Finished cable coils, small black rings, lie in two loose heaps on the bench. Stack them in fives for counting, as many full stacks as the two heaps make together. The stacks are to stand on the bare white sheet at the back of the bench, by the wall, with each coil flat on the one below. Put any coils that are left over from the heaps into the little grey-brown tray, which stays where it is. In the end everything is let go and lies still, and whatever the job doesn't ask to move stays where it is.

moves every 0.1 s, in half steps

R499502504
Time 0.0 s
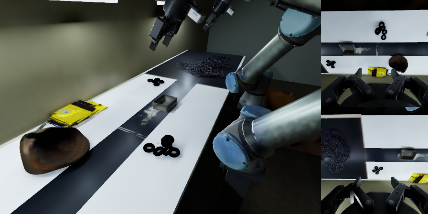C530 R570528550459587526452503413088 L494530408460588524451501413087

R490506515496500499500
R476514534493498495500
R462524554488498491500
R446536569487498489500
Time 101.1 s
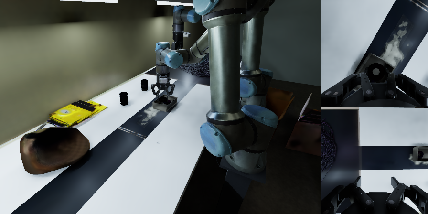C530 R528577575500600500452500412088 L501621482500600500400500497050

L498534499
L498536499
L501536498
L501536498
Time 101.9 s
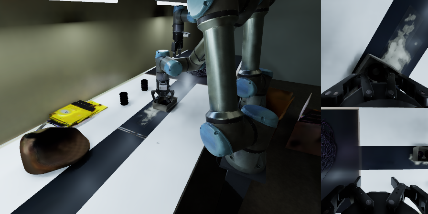C530 R528577575500600500452500412088 L500630482500600500400500497053

L501504498500500500507
L501502498
L501458498
L500412500
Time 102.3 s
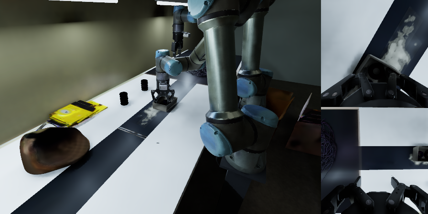C530 R528577575500600500452500412088 L501627481500600499400500497057

L492388486502500501530
L484404468502500501530
L485446471500500500529
L494476487500500500516
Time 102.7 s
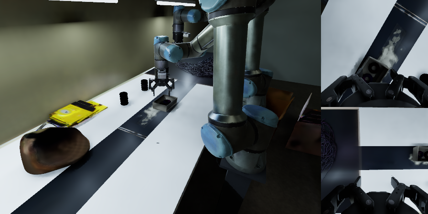C530 R528577575500600500452500412088 L499612477500600500400500497085

hold
hold
hold
hold
L493482491500494500500
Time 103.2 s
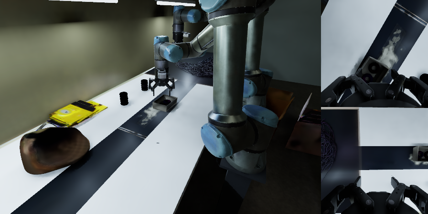C530 R528577575500600500452500412088 L499612477500600500400500497086

L478438468500478500500
L461384434500456500500
L458350409500442500500
L466356404500444500500
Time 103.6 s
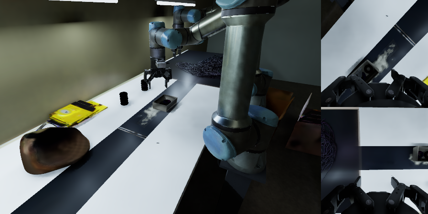C530 R528577575500600500452500412088 L493592465500600500404500471086

L479396426500460500500
L491450462500480500500
L497488490
hold
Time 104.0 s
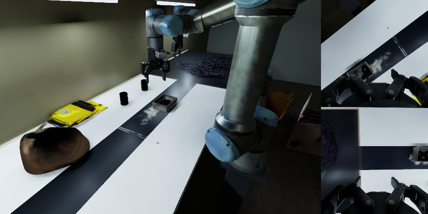C530 R528577575500600500452500412088 L491582458500600500409500458086

hold
hold
hold
hold
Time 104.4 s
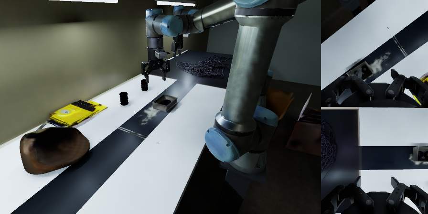C530 R528577575500600500452500412088 L491582459500600500409500458086

hold
hold
hold
hold
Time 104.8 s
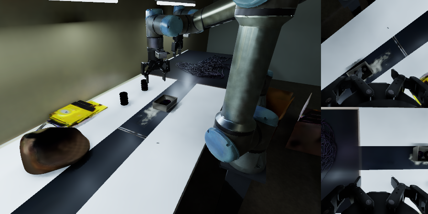C530 R528577575500600500452500412088 L491582459500600500409500458086

hold
hold
hold
hold
